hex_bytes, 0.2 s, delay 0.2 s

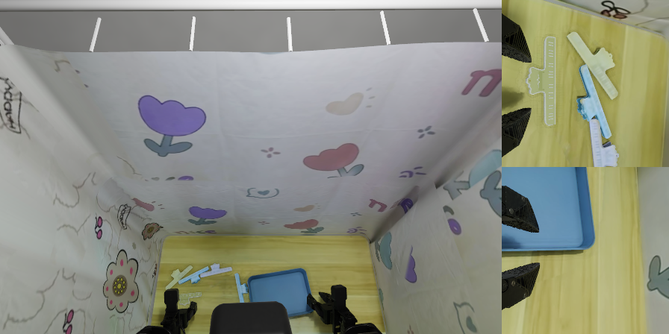R 259 1370 170, -26 80 54, 97 21 15, 40. L -290 1393 138, -4 89 46, 100 0 9, 58. Camera 1446, -1 87 50, 100 1 0

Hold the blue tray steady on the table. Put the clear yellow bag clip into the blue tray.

7F681D80F8147D47F992C7E87F78148027C27EA638
